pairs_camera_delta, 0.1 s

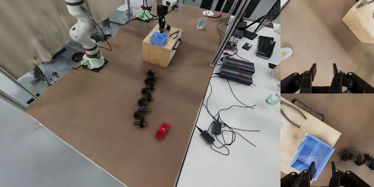R 161 -487 975, 7 61 79, 8 78 -62, 41. L 444 -953 1157, 1 60 80, -93 29 -21, 42. Camera 858, -2 -57 -82

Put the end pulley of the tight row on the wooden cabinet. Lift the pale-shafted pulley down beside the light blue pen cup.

R: position x=-29 y=+74 z=-39 rotation rx=+0.3 ry=+1.9 rz=+1.7 grip=+1 | L: position x=-27 y=+37 z=-18 rotation rx=+0.8 ry=+10.9 rz=+12.5
